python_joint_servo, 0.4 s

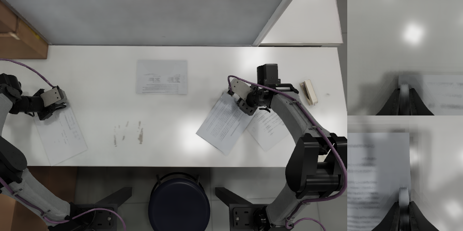R joints 1 123 82 -40 -13 -52, 425 -266 23, 14 22 -96, 81 -59 -1, 8. L joints 29 135 98 -55 28 93, 415 447 16, 19 -43 -88, -90 -44 2, 8. Camera 203 -3 871, 19 0 -98, 0 -100 0
right.servo_j([0.017, 2.153, 1.439, -0.703, -0.224, -0.910])
right.gripper.move(0.008)
left.servo_j([0.502, 2.362, 1.714, -0.965, 0.489, 1.617])
left.gripper.move(0.008)

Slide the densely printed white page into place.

right.servo_j([0.007, 2.215, 1.582, -0.731, -0.180, -0.692])
right.gripper.move(0.000)
left.servo_j([0.329, 2.156, 1.419, -0.648, 0.447, 1.126])
left.gripper.move(0.000)
